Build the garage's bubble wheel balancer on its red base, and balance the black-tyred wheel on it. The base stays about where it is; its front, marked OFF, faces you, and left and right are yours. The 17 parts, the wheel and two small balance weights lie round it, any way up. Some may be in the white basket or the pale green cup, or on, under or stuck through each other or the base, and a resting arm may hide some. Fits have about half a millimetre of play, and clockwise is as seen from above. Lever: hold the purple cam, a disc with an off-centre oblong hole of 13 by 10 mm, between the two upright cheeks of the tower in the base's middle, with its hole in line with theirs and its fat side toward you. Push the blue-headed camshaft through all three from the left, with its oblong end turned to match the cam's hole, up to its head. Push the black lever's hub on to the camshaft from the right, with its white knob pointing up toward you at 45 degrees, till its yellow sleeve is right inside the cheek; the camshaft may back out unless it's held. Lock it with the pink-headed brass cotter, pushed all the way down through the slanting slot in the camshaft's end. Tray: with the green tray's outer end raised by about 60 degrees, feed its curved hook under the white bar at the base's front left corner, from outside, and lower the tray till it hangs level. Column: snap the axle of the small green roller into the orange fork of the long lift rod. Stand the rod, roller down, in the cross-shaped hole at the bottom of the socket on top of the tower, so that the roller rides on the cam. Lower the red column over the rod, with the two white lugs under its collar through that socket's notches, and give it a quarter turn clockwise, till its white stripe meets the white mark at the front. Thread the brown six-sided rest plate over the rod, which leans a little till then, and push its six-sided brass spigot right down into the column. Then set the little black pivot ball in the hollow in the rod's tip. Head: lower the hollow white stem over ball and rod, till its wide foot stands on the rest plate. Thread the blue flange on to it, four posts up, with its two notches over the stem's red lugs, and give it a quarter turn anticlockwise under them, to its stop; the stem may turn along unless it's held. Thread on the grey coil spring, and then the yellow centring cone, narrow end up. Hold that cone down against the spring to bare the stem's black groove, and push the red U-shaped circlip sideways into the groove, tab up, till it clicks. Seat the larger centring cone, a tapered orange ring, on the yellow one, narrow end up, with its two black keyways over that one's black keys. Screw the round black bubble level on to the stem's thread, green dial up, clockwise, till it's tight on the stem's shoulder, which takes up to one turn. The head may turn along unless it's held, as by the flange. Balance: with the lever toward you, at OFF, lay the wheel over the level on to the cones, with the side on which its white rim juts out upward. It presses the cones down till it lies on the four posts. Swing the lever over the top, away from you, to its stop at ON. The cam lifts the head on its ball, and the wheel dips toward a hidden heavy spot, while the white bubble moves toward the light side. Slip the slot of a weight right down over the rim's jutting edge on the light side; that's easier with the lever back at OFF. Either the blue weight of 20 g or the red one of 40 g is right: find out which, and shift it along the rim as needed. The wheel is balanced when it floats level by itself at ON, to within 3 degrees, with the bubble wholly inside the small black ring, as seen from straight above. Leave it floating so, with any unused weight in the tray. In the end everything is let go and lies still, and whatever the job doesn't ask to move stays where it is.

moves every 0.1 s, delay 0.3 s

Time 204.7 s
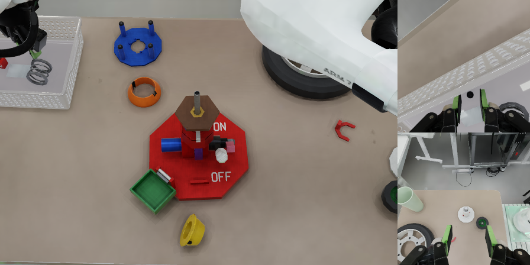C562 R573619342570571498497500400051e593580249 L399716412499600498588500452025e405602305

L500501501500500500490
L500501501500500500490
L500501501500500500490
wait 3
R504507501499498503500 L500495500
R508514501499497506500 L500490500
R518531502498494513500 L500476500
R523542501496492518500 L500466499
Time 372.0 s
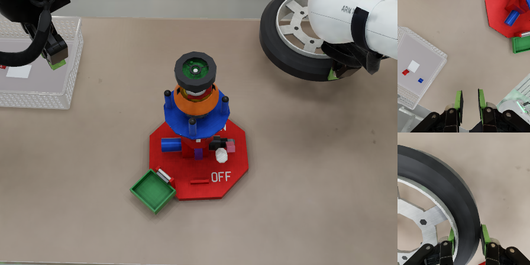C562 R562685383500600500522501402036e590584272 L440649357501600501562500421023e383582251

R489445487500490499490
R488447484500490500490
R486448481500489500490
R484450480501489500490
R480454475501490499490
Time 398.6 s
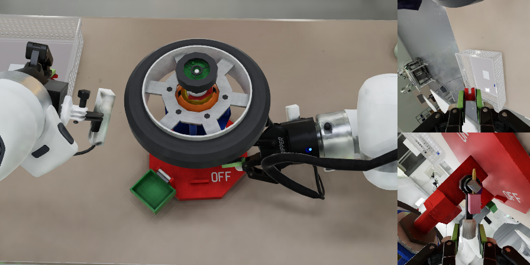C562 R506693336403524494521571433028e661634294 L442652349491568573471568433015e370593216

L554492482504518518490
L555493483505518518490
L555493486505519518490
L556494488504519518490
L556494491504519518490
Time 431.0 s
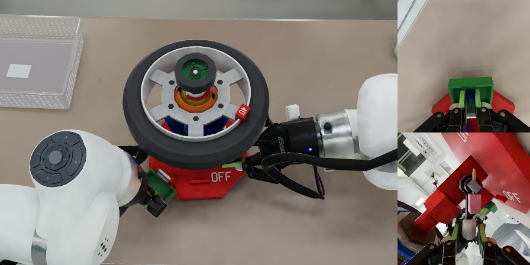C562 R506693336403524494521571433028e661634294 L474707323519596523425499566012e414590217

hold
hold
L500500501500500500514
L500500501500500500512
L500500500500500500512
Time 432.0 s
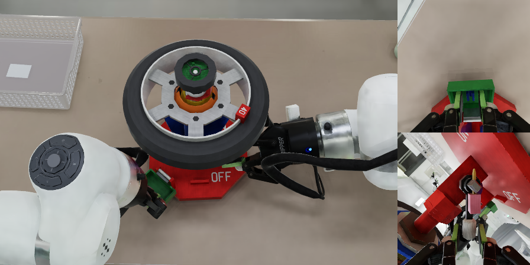C562 R506693336403524494521571433028e661634294 L474708323519595523425499566024e415590217

hold
hold
hold
hold
hold
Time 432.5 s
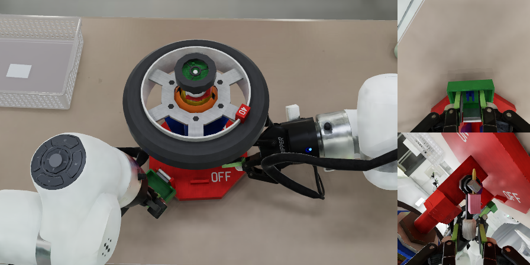C562 R506693336403524494521571433028e661634294 L474708323518596523425498566024e414591215

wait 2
L499495499
L498490498
L490479494
L482473491
L469468495e486526456
L462468501e491525463
L459466513
L462464519
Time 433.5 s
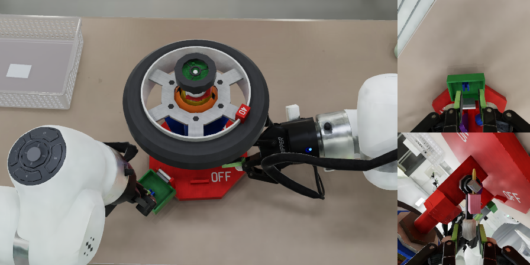C562 R506693336403524494521571433028e661634294 L467697321518595524425498566024e411596205

L467462525
L470460528
L481461530
L489463531
L499474524
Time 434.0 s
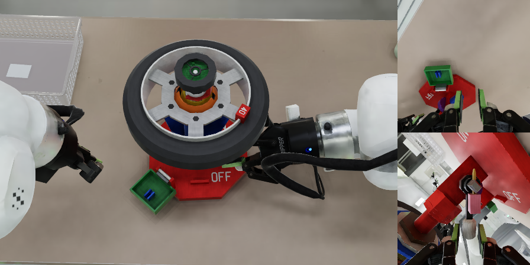C562 R506693336403524494521571433028e661634294 L448677332518595524425498566024e411601199

L502484515
L504496505
L501499502
hold
hold
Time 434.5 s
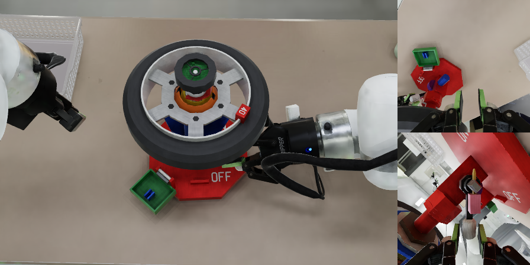C562 R506693336403524494521571433028e661634294 L446665342518596523425498566024e415596207

R500499501497501499500
R500497503493502499500
R499494507487503499500
R499492510482504499500
R499492512479505498500
R498493512478505498500
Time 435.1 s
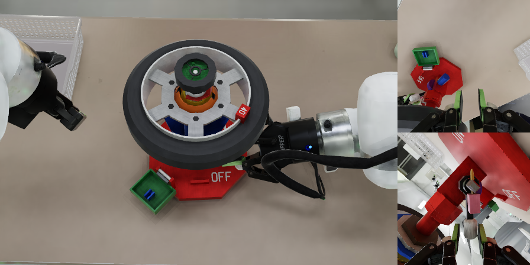C562 R506692338403524495519559422028e660630294 L446665342518596523425498566024e415596207

R498493513478505498500
R498494514479505499500
R498495515479506499500
R498496515478506499500
R498498515478505499500
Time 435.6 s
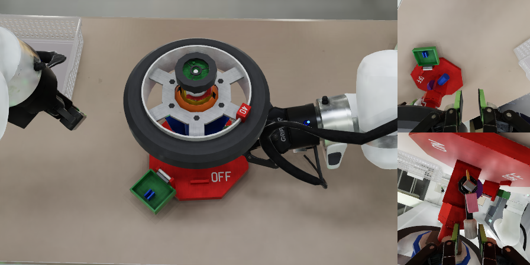C562 R506689344403524494511522403028e655623294 L446665342518596523425498566024e415595207

R498499516478505498500
R498501516478505498500
R498502515479505498500
R499504515478506499500
R499505515478506499500
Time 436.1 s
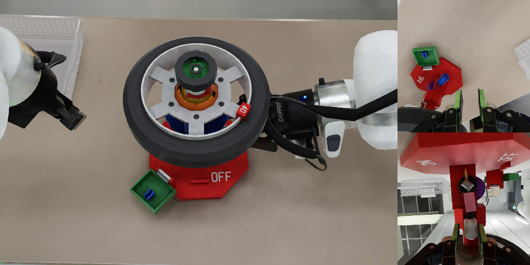C562 R505688351403524494501480402028e649617296 L446665342518596523425498566024e415595207

R499506514479505499500
R499508514478505498500
R499509513478505498500
R499510512478505498500
R499511512478506498500
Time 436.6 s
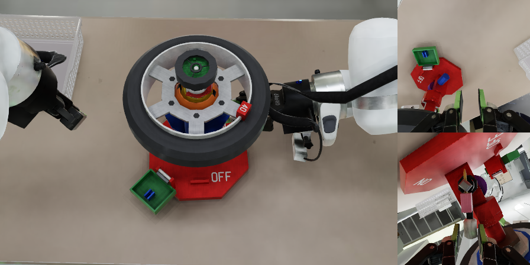C562 R505691358403524494491445417028e643614298 L446665342518596523425498566024e415595207

R499511511479505498500
R499512509479505498500
R500513508478505498500
R500510506484504499500
R500507504490502499500
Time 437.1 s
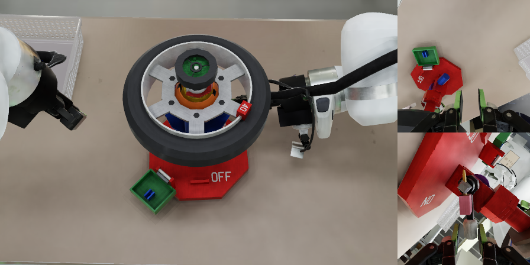C562 R505697363403524494482415451029e638613302 L446665342518596523425498566024e415595207

R500501501498501500500
R500498500505499500500
R501497499505499500500
R501497498503499500500
R502499498
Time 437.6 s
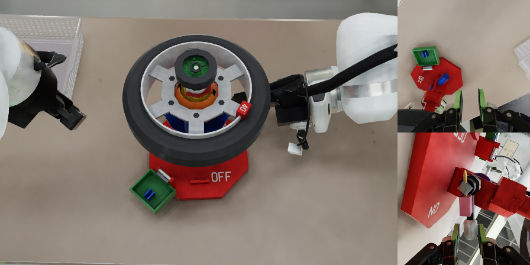C562 R504698365403524494480411458029e636614304 L446665342518596523425498566024e415595207

hold
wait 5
R503499500
R507498501
R516496501
R522494501
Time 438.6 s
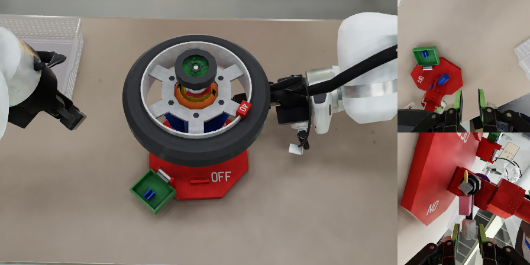C562 R505698364403524494480412456029e637612301 L446665342518596523425498566024e415595207

R524493500
R523493501
R515496500
R510497500
R503499499
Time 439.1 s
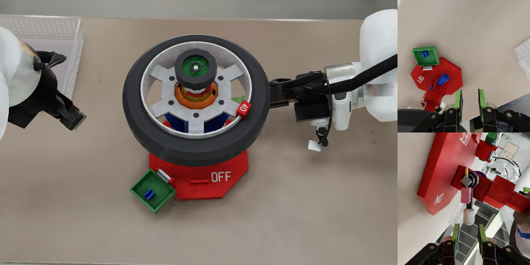C562 R516695365403524494481412457029e640609297 L446665342518596523425498566024e415595207

hold
hold
hold
hold
hold
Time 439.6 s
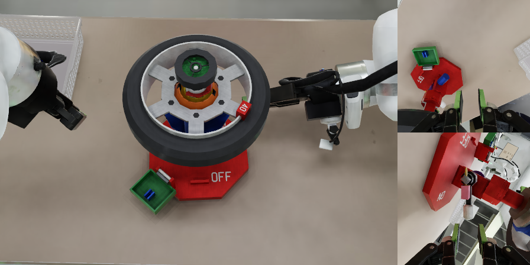C562 R518694365403524494481412457029e641608295 L446665342518596523425498566024e415595207

hold
hold
hold
hold
hold
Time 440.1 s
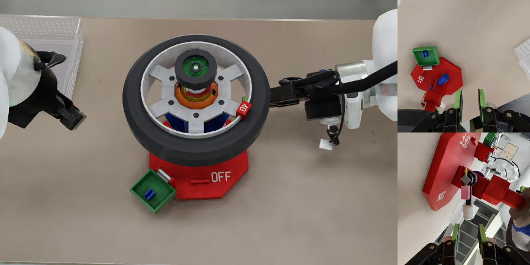C562 R518694365403524494481412457029e641608295 L446665342518596523425498566024e415595207

hold
hold
hold
hold
hold
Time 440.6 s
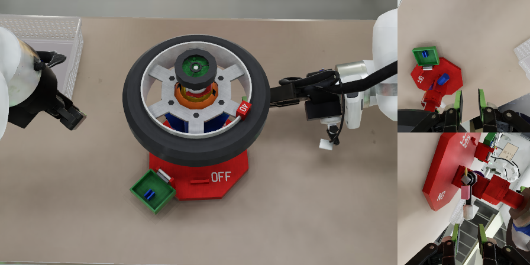C562 R518694365403524494481412457029e641608295 L446665342518596523425498566024e415595207

done
